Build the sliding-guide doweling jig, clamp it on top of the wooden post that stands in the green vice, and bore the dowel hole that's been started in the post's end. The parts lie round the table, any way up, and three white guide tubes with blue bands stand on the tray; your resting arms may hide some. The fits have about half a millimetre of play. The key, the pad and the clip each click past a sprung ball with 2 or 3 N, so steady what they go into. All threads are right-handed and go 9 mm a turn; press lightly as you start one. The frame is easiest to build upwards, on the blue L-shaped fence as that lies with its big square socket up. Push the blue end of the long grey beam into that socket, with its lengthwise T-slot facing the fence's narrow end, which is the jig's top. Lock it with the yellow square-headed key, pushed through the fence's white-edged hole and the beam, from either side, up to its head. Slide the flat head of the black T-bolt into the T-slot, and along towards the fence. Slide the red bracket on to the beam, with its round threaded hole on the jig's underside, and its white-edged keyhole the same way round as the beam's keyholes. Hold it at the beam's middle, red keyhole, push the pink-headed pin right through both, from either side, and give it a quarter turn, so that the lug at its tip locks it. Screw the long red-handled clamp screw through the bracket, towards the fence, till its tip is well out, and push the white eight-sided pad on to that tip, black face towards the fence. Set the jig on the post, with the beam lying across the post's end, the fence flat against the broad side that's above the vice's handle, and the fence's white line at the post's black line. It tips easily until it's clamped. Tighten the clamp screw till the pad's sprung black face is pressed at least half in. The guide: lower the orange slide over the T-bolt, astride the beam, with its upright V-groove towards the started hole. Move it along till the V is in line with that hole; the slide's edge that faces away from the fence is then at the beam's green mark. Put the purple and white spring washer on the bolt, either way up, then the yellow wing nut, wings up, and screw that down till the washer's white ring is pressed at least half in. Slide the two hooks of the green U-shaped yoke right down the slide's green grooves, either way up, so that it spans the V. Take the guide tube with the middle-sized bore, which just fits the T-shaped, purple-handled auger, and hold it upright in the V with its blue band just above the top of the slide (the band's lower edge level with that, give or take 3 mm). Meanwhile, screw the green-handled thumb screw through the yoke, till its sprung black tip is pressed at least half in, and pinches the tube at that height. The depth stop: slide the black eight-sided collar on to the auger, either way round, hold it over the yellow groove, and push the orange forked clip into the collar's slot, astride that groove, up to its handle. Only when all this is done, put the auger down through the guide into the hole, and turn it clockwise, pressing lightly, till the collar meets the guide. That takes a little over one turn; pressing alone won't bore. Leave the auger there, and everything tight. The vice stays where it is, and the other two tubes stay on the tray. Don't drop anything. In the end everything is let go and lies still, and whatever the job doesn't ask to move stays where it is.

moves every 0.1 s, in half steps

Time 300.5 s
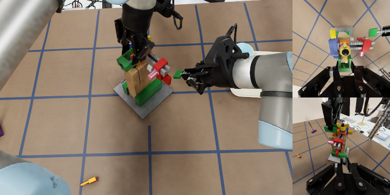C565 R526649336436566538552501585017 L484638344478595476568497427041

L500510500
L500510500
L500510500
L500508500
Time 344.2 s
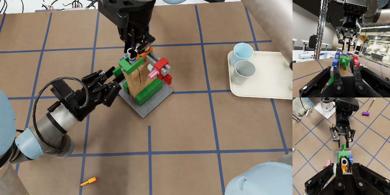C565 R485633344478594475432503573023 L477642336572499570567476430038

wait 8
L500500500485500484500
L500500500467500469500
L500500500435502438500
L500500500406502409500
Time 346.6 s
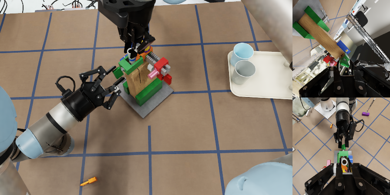C565 R485633344478594475432503573023 L476642336572499569444440557038

L500500500292504299500
L500500500285504292500
L502500499279504287500
L502500499273504281500
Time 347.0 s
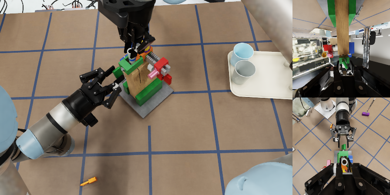C565 R485633344478594475432503573023 L476642336572499569431507572038

L502500499267506275500
L502500499261506270500
L502498499256506263500
L502498499250504258500
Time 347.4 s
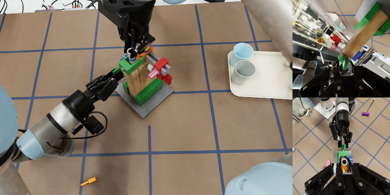C565 R485633344478594475432503573023 L477643336572499569452571551038

L500498500244504252500
L500498500238504247500
L500498500232506241500
L500498500226506235500
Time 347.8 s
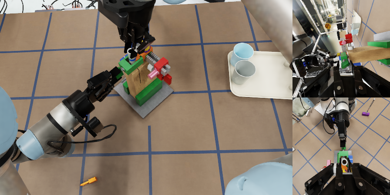C565 R485633344478594475432503573023 L476642336572498569497600505038

L500498500227506237500
L502498499230506238500
L502498499248506257500
L502498499267504275500
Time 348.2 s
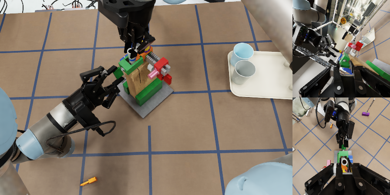C565 R485633344478594475432503573023 L477642336572498569544579456038

L502498499296504304474
L500500500326504332474
L499500498355502361474
L499500498385502389490
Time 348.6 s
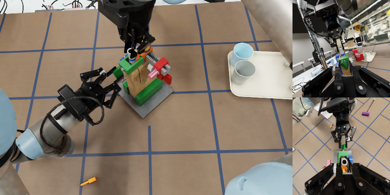C565 R485633344478594475432503573023 L477642336572498570569519430026

L499498498414502418484
L500498500443502447490
L502498499468502471494
L502498499486500486500
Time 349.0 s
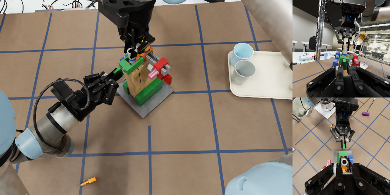C565 R485633344478594475432503573023 L476643336572499569568479429012

L500498500493500493500
hold
hold
hold
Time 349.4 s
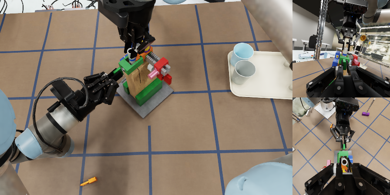C565 R485633344478594475432503573023 L476642336572499570567476430012

hold
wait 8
L500500500515500516500
L500500500532500529500
L502500499561498560500
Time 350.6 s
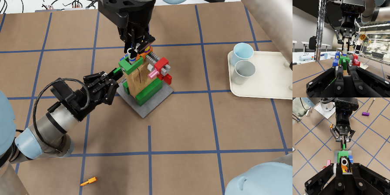C565 R485633344478594475432503573023 L476642336572498570568484429012

L502500499588498586500
L503502501609498606500
L503502501623498620500
L503502501630498627500
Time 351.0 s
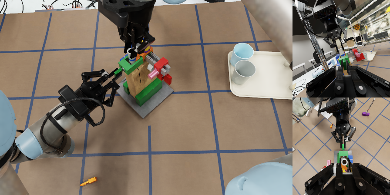C565 R485633344478594475432503573023 L477642336572498569564540434012

L503502501635496631500
L501502502639496633500
L501502502644496637500
L501502502646496641500
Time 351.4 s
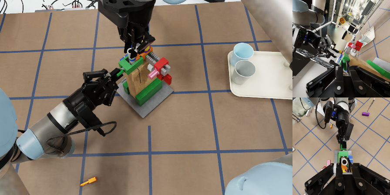C565 R485633344478594475432503573023 L477642336572498569531590470013

L501502502648496644500
L501502502653496648500
L501502502656496651500
L501500502659496653500
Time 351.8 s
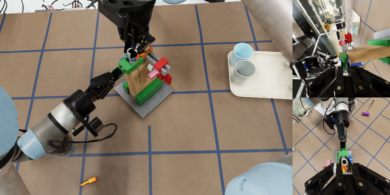C565 R485633344478594475432503573023 L477642337572498569482596521013

L501500502662496657500
L501500502667496661500
L501500502669496664500
L501500502673496666500
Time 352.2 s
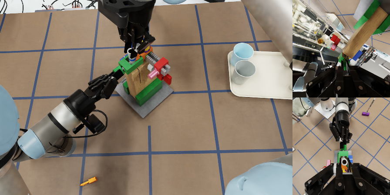C565 R485633344478594475432503573023 L477642337572499570442554561013

L501500502676496671500
L500500500500500500500
L500500500500500500500
L500500500475500476500
